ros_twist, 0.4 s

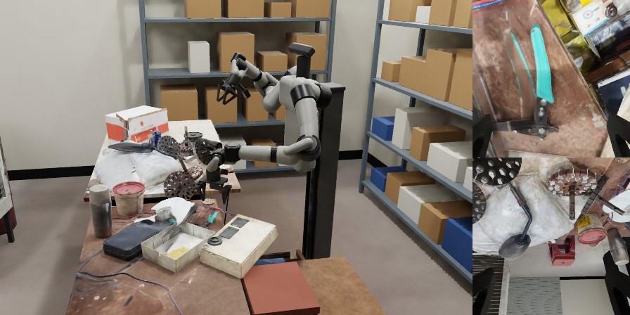R 276 -248 360, 55 4 -83, 1 100 5, 89. L 451 160 54, 0 0 -100, -75 66 1, 89. Camera 924 1694 820, -33 -88 -34, -94 35 0

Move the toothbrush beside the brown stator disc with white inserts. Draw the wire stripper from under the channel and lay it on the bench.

right_twist: {linear: {x: 0.071, y: 0.063, z: -0.091}, angular: {x: 0.10, y: 0.31, z: 0.15}}
right_gripper: {position: 0.089}
left_twist: {linear: {x: -0.002, y: 0.001, z: -0.002}, angular: {x: 0.00, y: 0.01, z: 0.00}}
left_gripper: {position: 0.089}
